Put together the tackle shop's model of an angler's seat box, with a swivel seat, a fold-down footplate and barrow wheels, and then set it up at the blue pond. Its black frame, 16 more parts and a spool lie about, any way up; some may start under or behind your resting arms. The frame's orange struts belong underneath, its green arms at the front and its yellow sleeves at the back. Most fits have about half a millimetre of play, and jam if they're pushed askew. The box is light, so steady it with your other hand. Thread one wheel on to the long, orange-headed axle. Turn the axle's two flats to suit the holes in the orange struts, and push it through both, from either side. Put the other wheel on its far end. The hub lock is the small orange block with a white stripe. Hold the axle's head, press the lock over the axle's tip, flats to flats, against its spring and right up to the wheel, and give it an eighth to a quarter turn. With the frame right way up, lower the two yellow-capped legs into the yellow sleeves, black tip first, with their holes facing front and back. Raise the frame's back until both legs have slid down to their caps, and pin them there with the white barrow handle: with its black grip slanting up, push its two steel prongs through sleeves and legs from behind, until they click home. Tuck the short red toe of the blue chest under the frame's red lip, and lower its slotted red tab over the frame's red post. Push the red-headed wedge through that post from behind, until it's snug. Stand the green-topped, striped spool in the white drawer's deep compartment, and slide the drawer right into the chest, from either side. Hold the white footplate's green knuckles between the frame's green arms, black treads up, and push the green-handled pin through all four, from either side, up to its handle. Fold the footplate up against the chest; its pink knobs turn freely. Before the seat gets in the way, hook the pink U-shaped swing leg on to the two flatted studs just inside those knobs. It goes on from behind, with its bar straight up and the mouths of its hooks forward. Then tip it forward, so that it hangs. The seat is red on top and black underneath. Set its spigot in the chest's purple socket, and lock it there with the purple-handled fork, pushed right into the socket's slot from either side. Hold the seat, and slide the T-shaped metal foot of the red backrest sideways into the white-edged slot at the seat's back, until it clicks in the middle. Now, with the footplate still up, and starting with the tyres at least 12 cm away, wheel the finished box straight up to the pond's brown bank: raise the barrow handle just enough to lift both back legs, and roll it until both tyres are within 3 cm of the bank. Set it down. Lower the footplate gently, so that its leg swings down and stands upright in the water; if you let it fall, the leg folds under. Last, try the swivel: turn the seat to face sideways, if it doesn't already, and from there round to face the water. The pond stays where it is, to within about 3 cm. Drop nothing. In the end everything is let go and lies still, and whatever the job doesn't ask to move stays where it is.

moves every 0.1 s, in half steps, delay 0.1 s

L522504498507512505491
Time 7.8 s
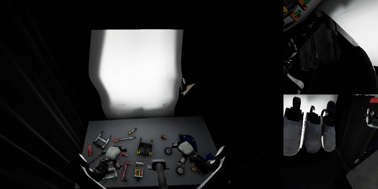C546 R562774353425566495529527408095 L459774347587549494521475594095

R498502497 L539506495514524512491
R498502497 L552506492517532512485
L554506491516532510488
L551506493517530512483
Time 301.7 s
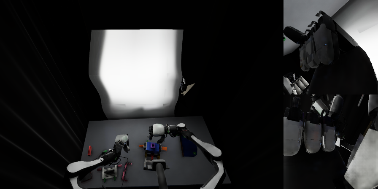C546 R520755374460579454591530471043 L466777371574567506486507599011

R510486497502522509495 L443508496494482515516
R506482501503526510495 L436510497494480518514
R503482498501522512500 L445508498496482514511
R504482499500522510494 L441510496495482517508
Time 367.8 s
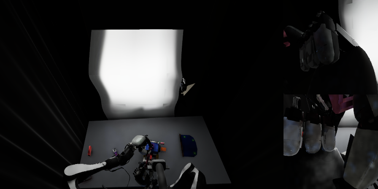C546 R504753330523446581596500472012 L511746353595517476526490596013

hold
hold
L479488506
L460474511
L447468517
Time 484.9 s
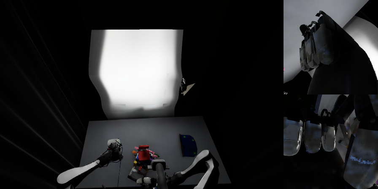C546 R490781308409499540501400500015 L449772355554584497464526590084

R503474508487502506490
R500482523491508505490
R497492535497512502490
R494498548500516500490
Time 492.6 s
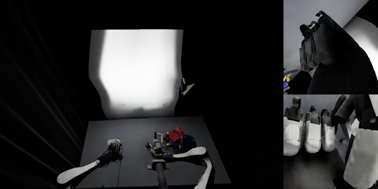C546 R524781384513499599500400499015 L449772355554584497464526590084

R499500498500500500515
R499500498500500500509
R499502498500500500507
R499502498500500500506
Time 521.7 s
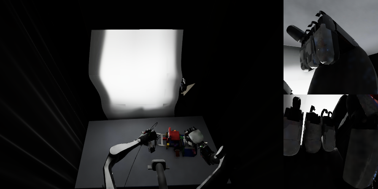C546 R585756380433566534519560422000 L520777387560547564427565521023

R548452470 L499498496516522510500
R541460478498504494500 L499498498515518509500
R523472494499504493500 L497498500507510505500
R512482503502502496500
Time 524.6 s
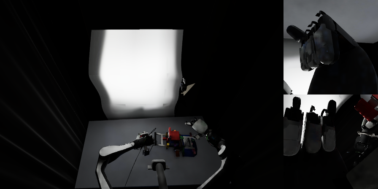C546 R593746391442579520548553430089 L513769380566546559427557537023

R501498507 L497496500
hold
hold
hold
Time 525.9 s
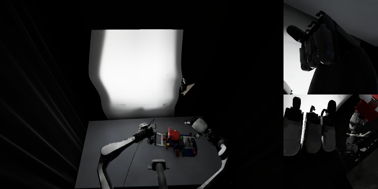C546 R594746393442579520549553431090 L521750401563517576436567538023

L569488532507496489500
L576498512504502489500
L583502498504506489500
L578506492504508489500
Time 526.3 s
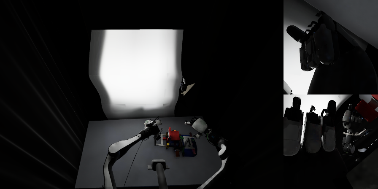C546 R594746393442579520549553431090 L533747407562508578441570540023

L570508483504510492500
L561508477502510493500
L551508480501508494500
L542506482501506494500
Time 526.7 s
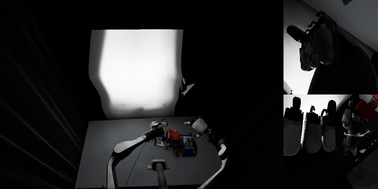C546 R594746393442579520549553431090 L545748405566503575447573544023

L528504488502504496500
L524508489
L520508489500504500500
L521508488
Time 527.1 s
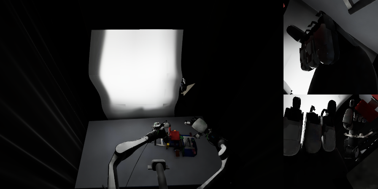C546 R594746393442579520549553431090 L550748403568501574450574545023

L518506491
L514508492
L515508490
L515508490499502498500
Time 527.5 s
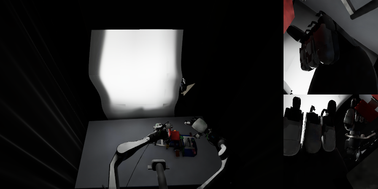C546 R594746393442579520549553431090 L554749401569501572451574546023

L511506494
L504506499
L501504502
hold
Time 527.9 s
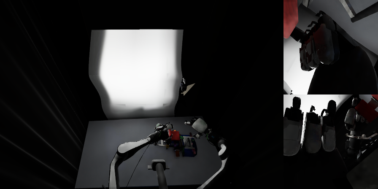C546 R594746393442579520549553431090 L555750400569500572451574546024

L503504498
L503504498
hold
hold
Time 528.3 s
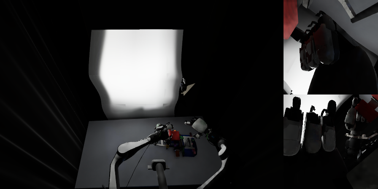C546 R594746393442579520549553431090 L555750400569501572451574546024

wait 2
L499498496500502500500
L497498490497506500500
L497498490
L497500492
L495500494
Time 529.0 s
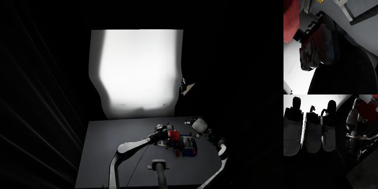C546 R594746393442579520549553431090 L556751398571501570453575546024

L497500492
L498500494
hold
hold
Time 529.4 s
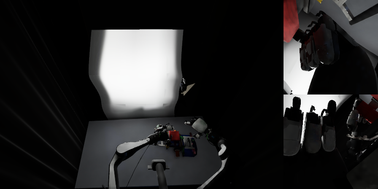C546 R594746393442579520549553431090 L556750397571501570453575547024

hold
L499500498
L499498496
L499498496
L499500496
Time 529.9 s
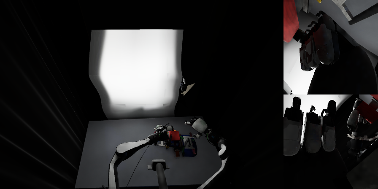C546 R594746393442579520549553431090 L555750397571501570453575547024

hold
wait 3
L502496506
L506494513
L505496516
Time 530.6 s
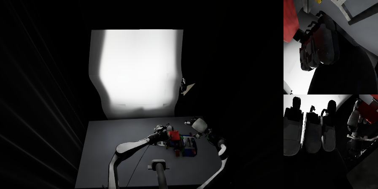C546 R594746393442579520549553431090 L555750397571502570453575546024

L503494520
L481488518
L460484517
L443486512
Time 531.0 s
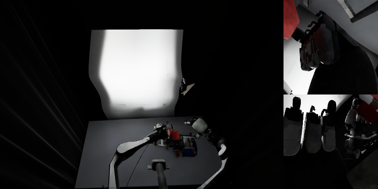C546 R594746393442579520549553431090 L554749399572502569453575547024

L435490508
L444494501
L467496500
L474494500
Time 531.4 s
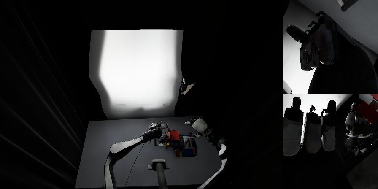C546 R594746393442579520549553431090 L544748400571501570453575546024

L476494499
L479494499
L482496499
L478496502
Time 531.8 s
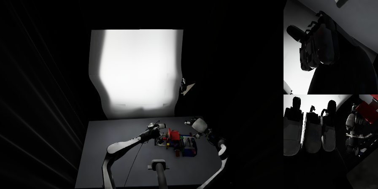C546 R594746393442579520549553431090 L541747400572501570453575546024

L480496501
L482496499
L484496500
L493498501
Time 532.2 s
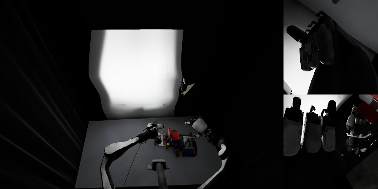C546 R594746393442579520549553431090 L537747399571501570453575546024

L497498502
hold
hold
hold
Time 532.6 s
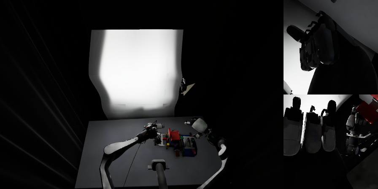C546 R594746393442579520549553431090 L537747400571502570453575546024

hold
hold
hold
hold
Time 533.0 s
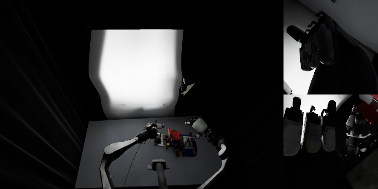C546 R594746393442579520549553431090 L537747399571501570453575546024

hold
hold
hold
hold
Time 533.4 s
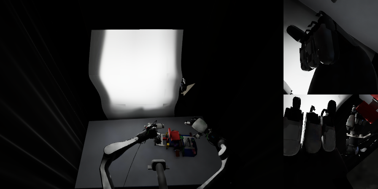C546 R594746393442579520549553431090 L537747399571501570453575546024

hold
hold
hold
hold
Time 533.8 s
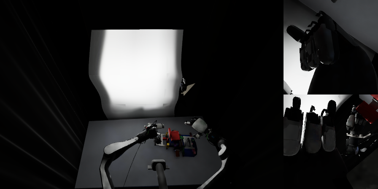C546 R594746393442579520549553431090 L537747399571501570453575546024

done
